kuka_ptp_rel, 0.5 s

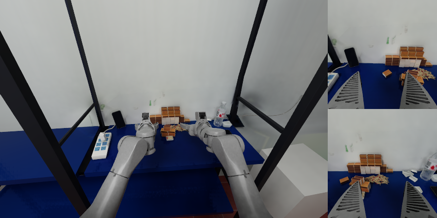R joints -41 -1 -9 -112 6 -57 -7, 733 -144 193, 89 8 -44, 9 -100 0, 119. L joints 39 1 19 -109 -24 50 40, 721 132 193, 89 12 -44, 13 -99 0, 119. Base. Camera 54 25 685, 87 0 -49, 1 -100 1

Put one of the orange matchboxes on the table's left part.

SET_base({forward 25.6, left -3.6, turn_left -0.41})
